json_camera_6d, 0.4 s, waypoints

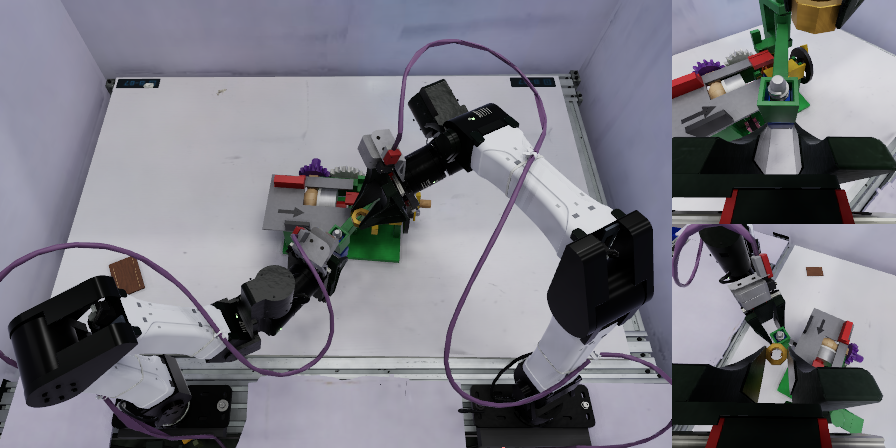R 39 -15 820, -87 46 18, -34 -82 45, 30. L 1 53 918, 60 -60 54, 80 53 -30, 30. Camera 955, -2 -48 -88
{"right": {"position": [0.039, -0.015, 0.820], "rotation": [-0.357, -0.333, -0.872, -0.340, -0.824, 0.454], "gripper": 0.030}, "left": {"position": [0.001, 0.053, 0.918], "rotation": [0.101, -0.605, -0.789, 0.796, 0.525, -0.301], "gripper": 0.030}}

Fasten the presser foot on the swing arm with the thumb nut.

{"right": {"position": [0.039, -0.015, 0.820], "rotation": [-0.358, -0.335, -0.872, -0.340, -0.823, 0.455], "gripper": 0.000}, "left": {"position": [0.003, 0.051, 0.911], "rotation": [0.091, -0.615, -0.783, 0.790, 0.523, -0.319], "gripper": 0.000}}
